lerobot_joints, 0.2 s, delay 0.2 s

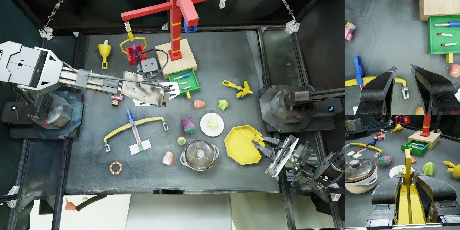R joints 88 18 47 -53 99 161, -142 -292 132, 62 78 -12, 78 -63 -1, 15. L joints -6 20 -1 24 82 -118, 35 55 129, 42 11 -90, 26 -96 1, 21. Camera -257 -3 828, 29 0 -96, -2 -100 0
{"right_j1.pos": 87.8, "right_j2.pos": 17.6, "right_j3.pos": 46.5, "right_j4.pos": -53.0, "right_j5.pos": 99.0, "right_j6.pos": 161.0, "right_grip.pos": 23, "left_j1.pos": -6.4, "left_j2.pos": 19.9, "left_j3.pos": -1.4, "left_j4.pos": 23.9, "left_j5.pos": 82.0, "left_j6.pos": -118.1, "left_grip.pos": 33}

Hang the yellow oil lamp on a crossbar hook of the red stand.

{"right_j1.pos": 87.8, "right_j2.pos": 17.9, "right_j3.pos": 46.5, "right_j4.pos": -52.4, "right_j5.pos": 98.3, "right_j6.pos": 161.6, "right_grip.pos": 53, "left_j1.pos": -6.4, "left_j2.pos": 19.9, "left_j3.pos": -1.4, "left_j4.pos": 23.9, "left_j5.pos": 82.0, "left_j6.pos": -118.1, "left_grip.pos": 31}
